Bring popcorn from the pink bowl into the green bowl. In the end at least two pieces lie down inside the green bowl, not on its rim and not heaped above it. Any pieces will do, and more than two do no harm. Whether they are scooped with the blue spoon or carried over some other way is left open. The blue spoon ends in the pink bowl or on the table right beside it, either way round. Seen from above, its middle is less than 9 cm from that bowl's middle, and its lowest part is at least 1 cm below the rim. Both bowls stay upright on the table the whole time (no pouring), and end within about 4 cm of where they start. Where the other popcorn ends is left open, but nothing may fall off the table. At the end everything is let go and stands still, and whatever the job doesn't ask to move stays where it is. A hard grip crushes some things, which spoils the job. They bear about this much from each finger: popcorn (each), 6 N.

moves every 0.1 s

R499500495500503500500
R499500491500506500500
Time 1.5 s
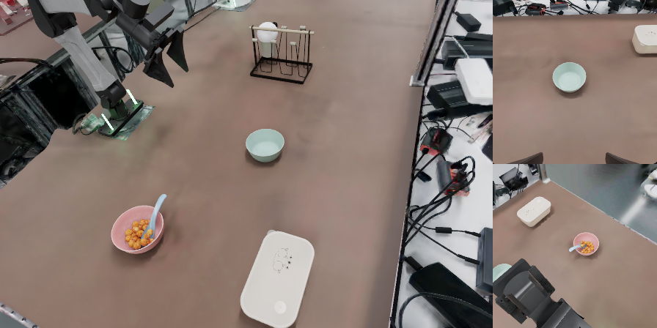C549 R437623441568567468458500409074

R497502478501515500500
R496504466501523500500
R494513448501534501492
R492522437502542502492
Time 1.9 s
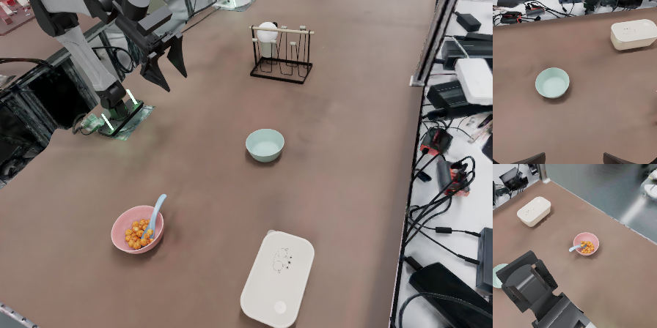C549 R437623432560566455440500420066

R490532432503547502493
R489537430502549501500
R488538430501550500492
R488537430500550499500
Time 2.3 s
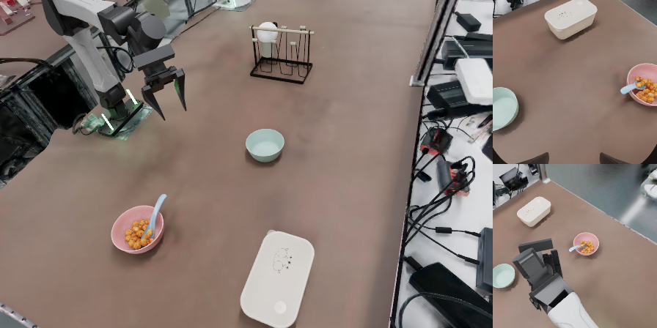C549 R436635412532570436411499455057

R488536430499551499492
R487536431499551499500
R485537433499551500493
R480541437500550501500
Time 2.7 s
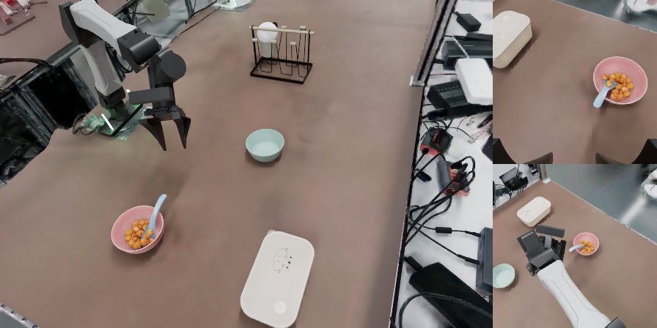C549 R438645389500569428400501502049

R477540447501546502494
R475538457502541504500
R477529474503532504500
R479523486503523505500
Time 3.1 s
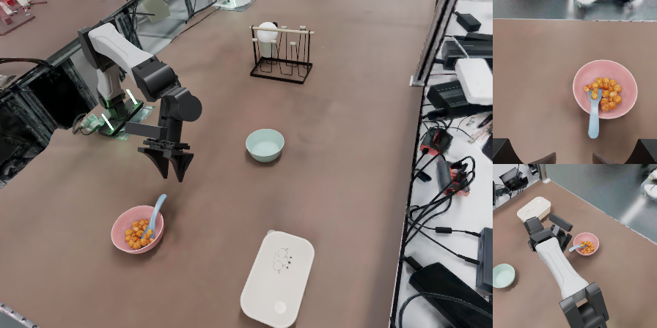C549 R437653372476569432407503536043

R480517499504515505500
R483514503504509506500
R485513504504506506500
R487514502503504505500
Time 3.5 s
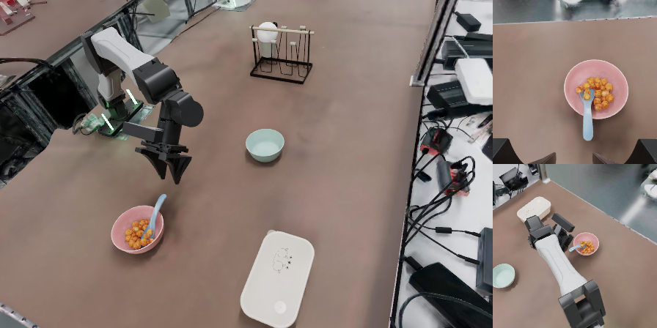C549 R435653371469569435411502545043

R488515502503503505500
R489516501503503505500
R489516502504502505500
R492514502504501504500
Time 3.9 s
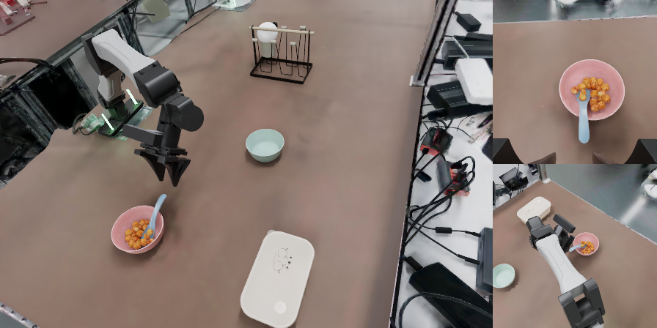C549 R433656371466569437412499547043

R495508502502501503500
R498502502
hold
R502498501
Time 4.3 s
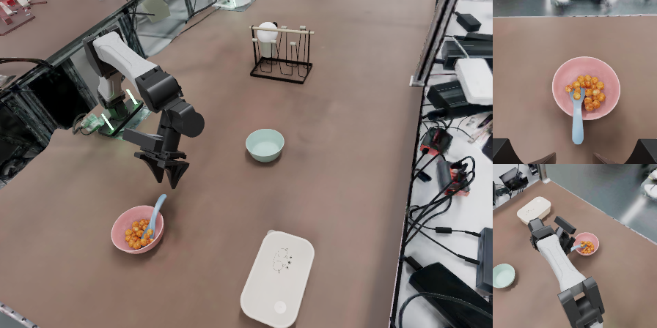C549 R432658372463570438412496548043

R503497500
R503497500
R503497500
R502497500
R502497499
R501497499
R501497499
R499499496
R496500493
R492505488499500500500
R489509484498501500500
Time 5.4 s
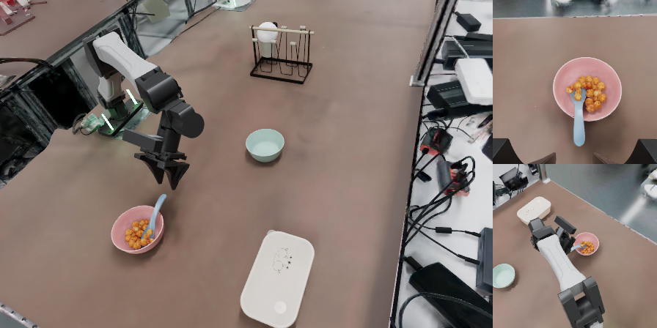C549 R432659370463569438413497548043

R485513482
R486514481
R490514484
R494514485
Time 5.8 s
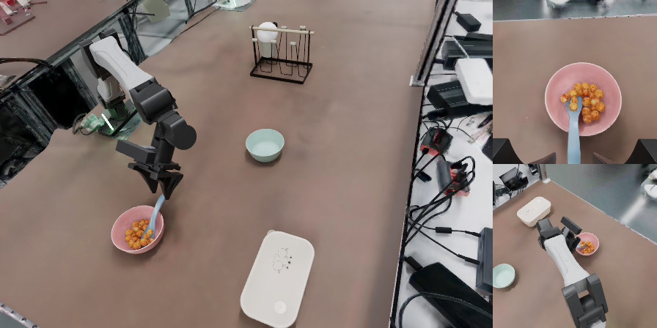C549 R427662366462569438414497550043

R497515489
R498514492
R498512494
R498510496
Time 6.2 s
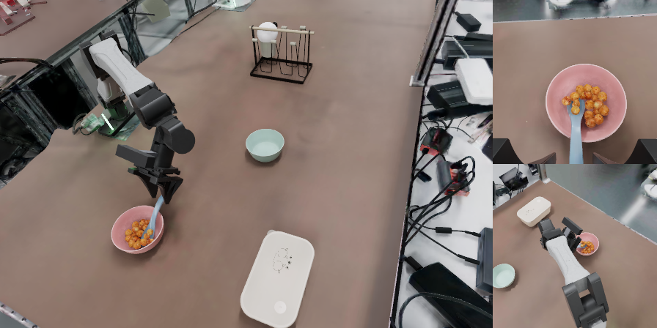C549 R427664364463568437413499550043

R498509497
R498508498
R497509498
R497508499
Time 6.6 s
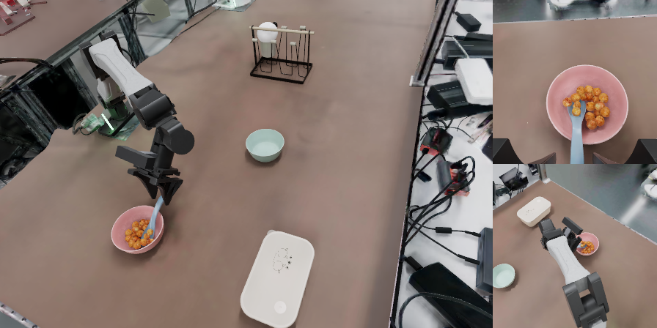C549 R427665363463568436413499549043

R498507499
R500506501
R502504501
R502502501
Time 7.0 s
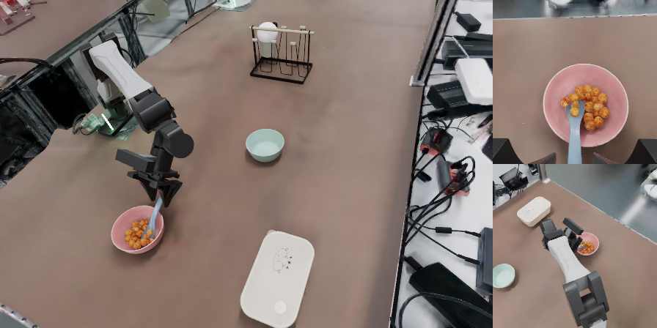C549 R426667363462568437413497549043

R502500501
R502499501
R502499501
hold
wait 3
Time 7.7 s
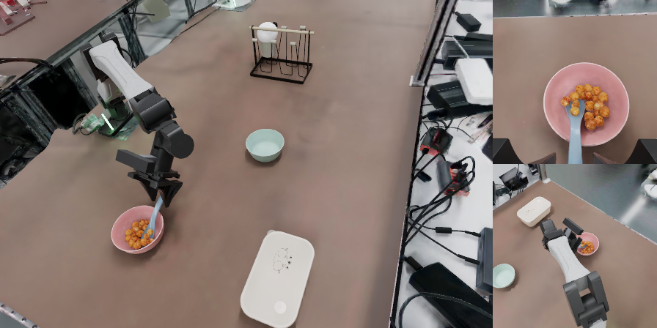C549 R426667363463569437413497549043

R500499500500501500460
R500499500500501500460
R500499500500501500470
R500498500500501500487
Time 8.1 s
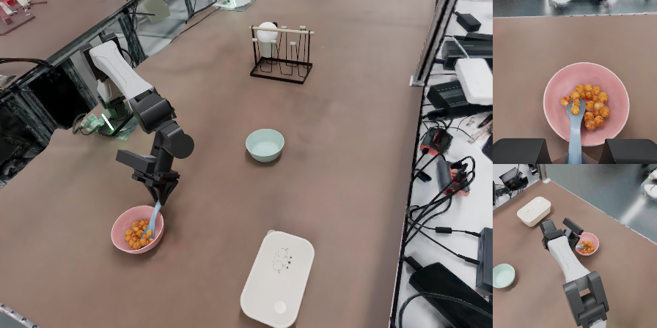C549 R426667363463569438413497549014

R500498500500501500487
R500498500500501500487
R499495500497500502490
R499492499494500503490
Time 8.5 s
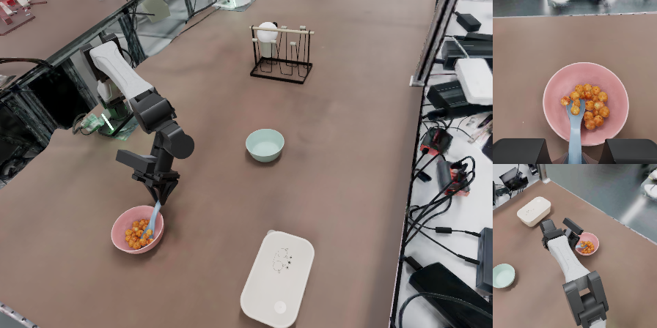C549 R426667363462568438413497550014

R499488498489500506490
R499483498485500508490
R500475498482498509490
R500466497480496508490
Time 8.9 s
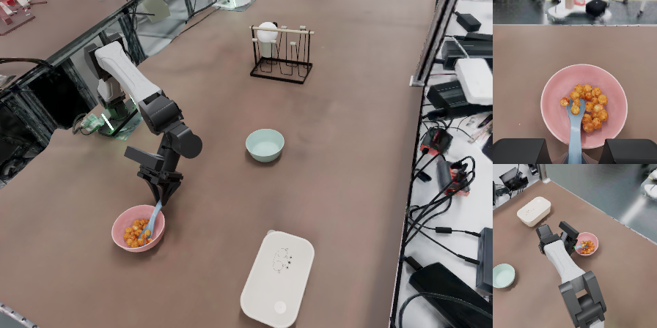C549 R426669364457559432413493549014

R499457495479493507490
R500450491479491505490
R502451489482490502490
R504454489484490500490
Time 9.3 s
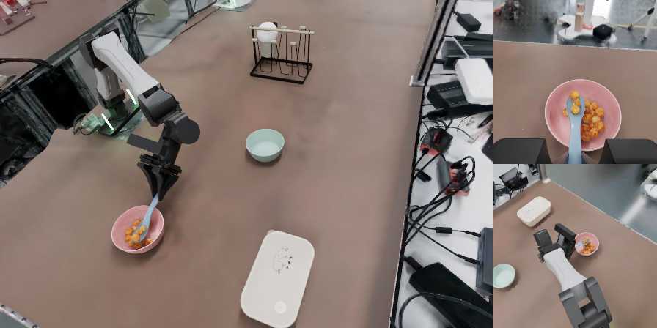C549 R425663364461548422409493541014

R504463491488493499490
R503471494491496499490
R502476495493498499490
R500479498495499499490
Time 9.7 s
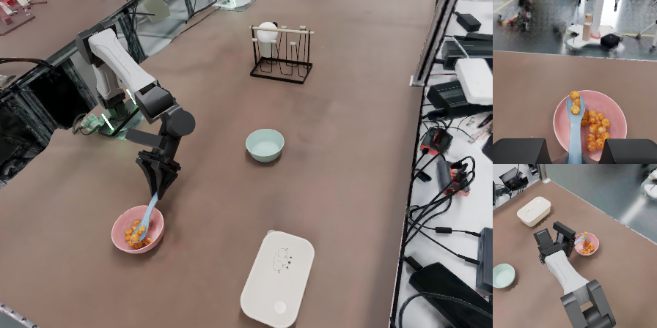C549 R426660363464544418407495537014

R499481500495499500490
R498481500496500499490
R498482500496500499490
R499486500496500499490
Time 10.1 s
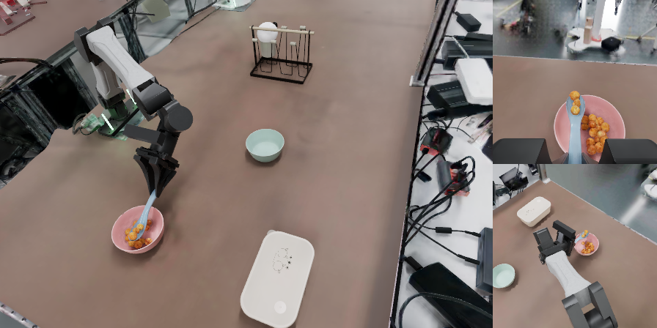C549 R426657362465543417407496537014

R500493500
hold
R500505501
R500506501
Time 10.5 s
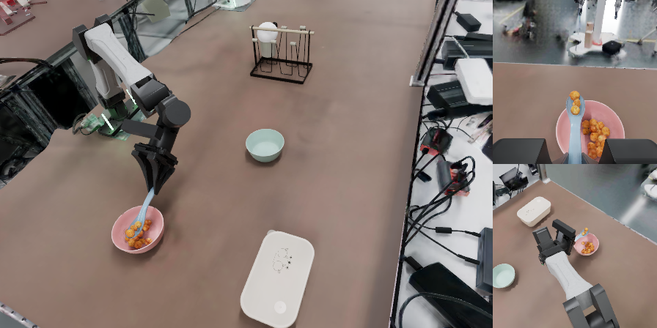C549 R426654362466540415407498537014

R499506501
R500504500
R500504500
R500504500
R500504500
R500504500
R500504500
R502502502501498500490
R504500505501497500490
R511497512501491500490
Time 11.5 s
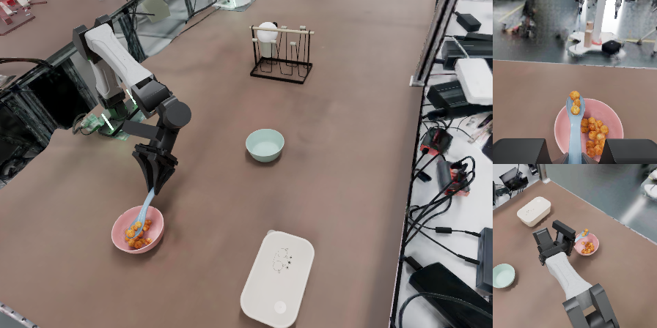C549 R426655363465540415407497537014

R518493518501486500490
R528486527500479498490
R536477531499474496490
R542472534498470494490
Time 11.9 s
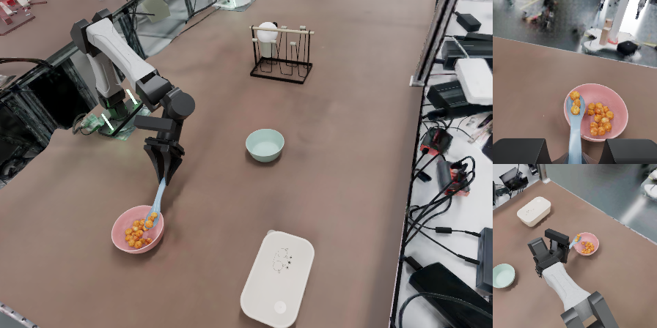C549 R430658372477543413403491521014

R546473535498468493490
R546478535498466494490
R546482537499466495490
R546484538499465496490
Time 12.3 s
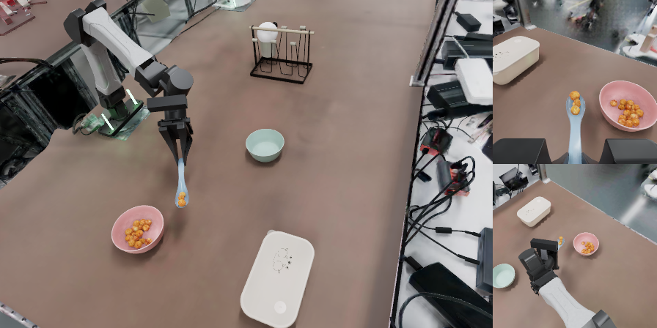C549 R442654387509545411401494487014

R546484539499465496490
R546484540499465496490
R546485541498465496490
R545486543499465496490
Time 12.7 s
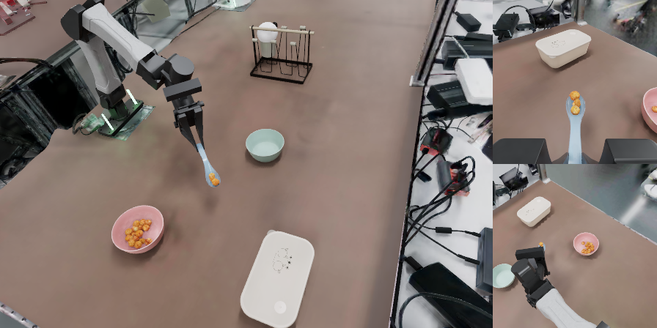C549 R453654400538546420411495455014

R544488544500464496490
R544488545501464497490
R543489546502465498490
R542490547503465500490
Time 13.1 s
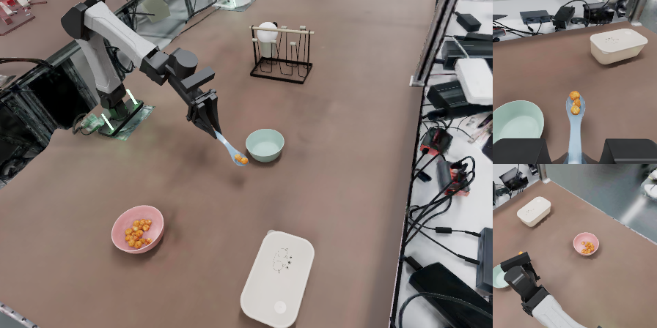C549 R463655414561549438430496429014

R541492546503466501490
R537493540503470502490
R531499534503474503490
R521507526504480505490
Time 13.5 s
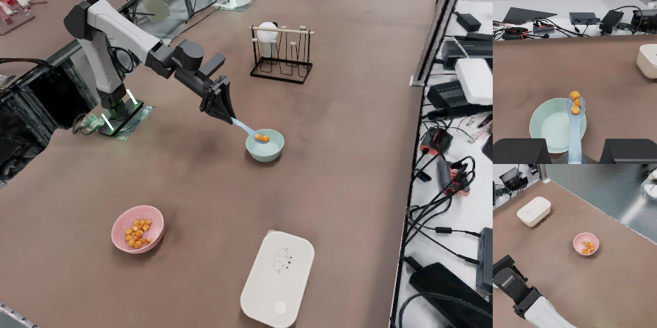C549 R473653425575550457451498413014

R513510520504485505490
R507507513503490504490
R505502509502493502490
R505498506501495501490
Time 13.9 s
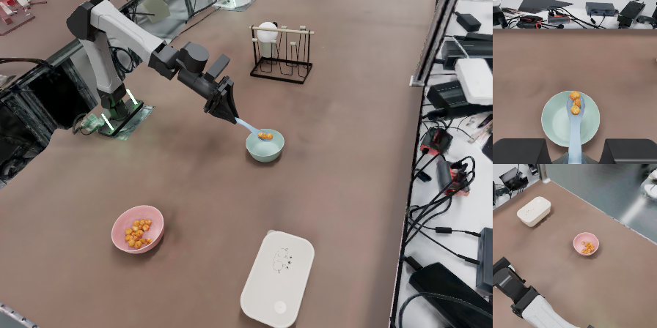C549 R474656428576554464459498409014

R505497504501496500490
R505497503501497500490
R505497503
R504498502
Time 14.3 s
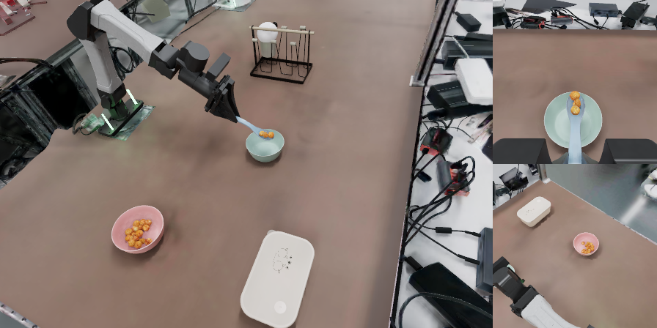C549 R475655428577553466460498408014

R502499502
R501501502
R500502501
hold
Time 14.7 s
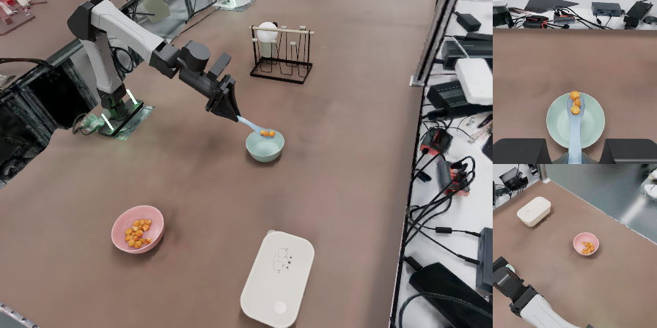C549 R475655429577554467461499408014

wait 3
R500500498
R500502498
R500506496499500500490
R500511495498499500490
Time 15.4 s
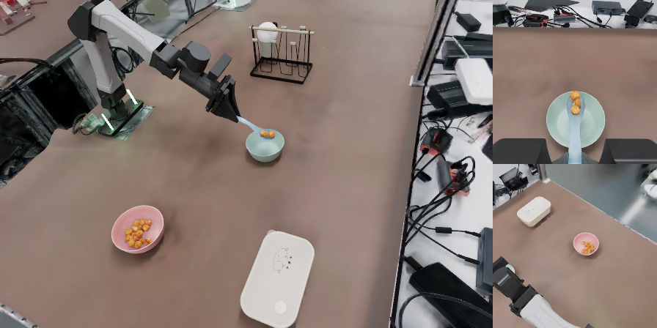C549 R475656429577555467462498408014

R500516492491495503490
R500519491485490505490
R498520490473483510490
R496521490464477514490
